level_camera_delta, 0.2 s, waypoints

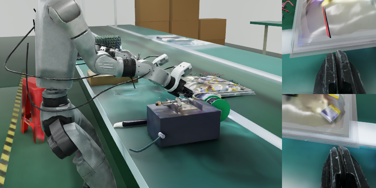R 178 324 1092, 76 53 38, 45 1 -89, 0. L 121 326 1285, 85 52 12, 14 -1 -99, 0. Camera 337, -1 28 96, 100 2 0

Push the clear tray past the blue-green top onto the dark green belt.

R502500500501501500500 L504498500500500500500
